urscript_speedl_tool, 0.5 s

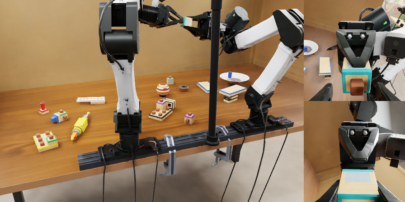R 130 133 1025, -93 -21 -29, 11 -94 33, 31. L 92 124 1018, 94 21 28, 34 -27 -90, 46. Camera 517, 0 40 92, 100 1 0

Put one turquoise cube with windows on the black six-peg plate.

speedl(in_tool([0.000, 0.000, 0.000, 0.00, 0.00, 0.00]), a=5) # right
rq_move(255) # right
speedl(in_tool([-0.001, 0.001, 0.000, 0.00, 0.00, 0.00]), a=5) # left
rq_move(134) # left
